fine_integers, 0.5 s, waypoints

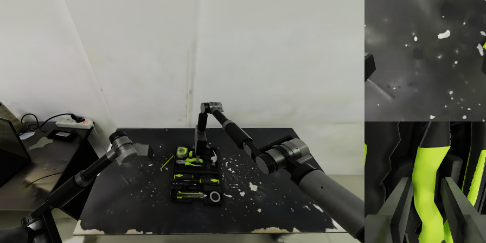R 626 -89 42, -30 6 -95, -95 3 30, 20. L 571 197 118, 34 -1 -94, -4 -100 -1, 78. Base. Camera 143 -1 774, 73 -1 -69, 0 -100 1
62628,-8903,4181,20378,-21213,-3797,2043,57145,19709,11814,30926,-561,5463,7811,0,0,0

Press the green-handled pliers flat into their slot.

62104,-8788,4290,20389,-21084,-3909,3280,57148,19719,11817,30932,-568,5466,7820,-1,0,-6
